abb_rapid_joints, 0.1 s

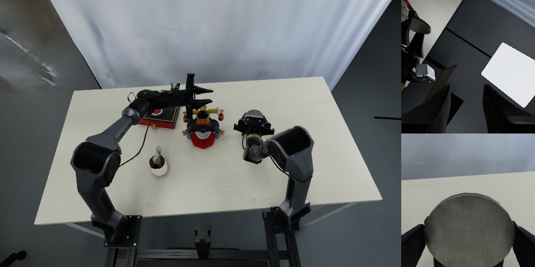R joints 28 110 -31 46 -59 -13, 403 -248 117, 92 -22 -31, -23 -97 3, 81. L joints -20 104 -79 -89 52 -16, 381 -45 310, 27 -93 -27, 54 -9 84, 28. Camera -161 4 934, 53 -2 -85, -5 -100 -1
T_ROB_R: MoveAbsJ [28.1,110.3,-31.1,45.7,-59.0,-13.2], vmax, fine, tool0;
T_ROB_R: g_MoveTo 81.5;
T_ROB_L: MoveAbsJ [-20.4,103.6,-78.7,-89.3,51.5,-15.6], vmax, fine, tool0;
T_ROB_L: g_MoveTo 28.4;

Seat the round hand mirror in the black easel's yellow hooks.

T_ROB_R: MoveAbsJ [28.5,111.1,-30.8,45.8,-59.9,-12.4], vmax, fine, tool0;
T_ROB_R: g_MoveTo 68.6;
T_ROB_L: g_MoveTo 28.8;
